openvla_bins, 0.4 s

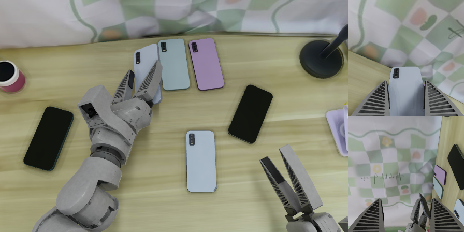R 192 80 607, -42 -87 26, -6 31 95, 95. L -70 -102 745, 22 -73 65, 84 -20 -50, 69. Camera 773, 3 -32 -95

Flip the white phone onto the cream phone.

91 103 140 131 130 126 205 136 137 111 130 183 132 110
